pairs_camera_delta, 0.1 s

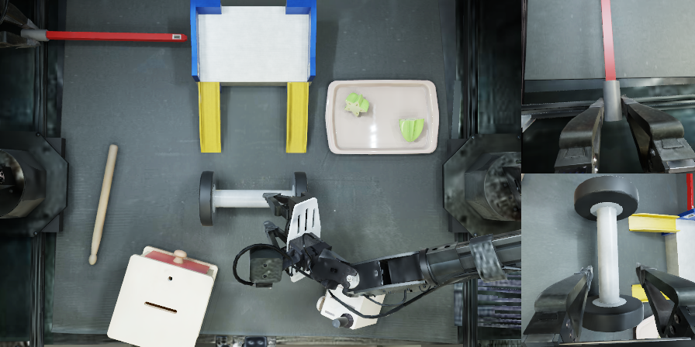R 14 66 748, -58 -38 72, 1 -89 -46, 49. L -438 -266 813, 60 4 80, 2 100 -6, 19. Camera 854, 1 -3 -100

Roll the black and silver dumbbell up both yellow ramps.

R: position x=+0 y=+0 z=+0 grip=+1 | L: position x=+5 y=-12 z=+1 rotation rx=+0.5 ry=+0.3 rz=-0.2 grip=-19
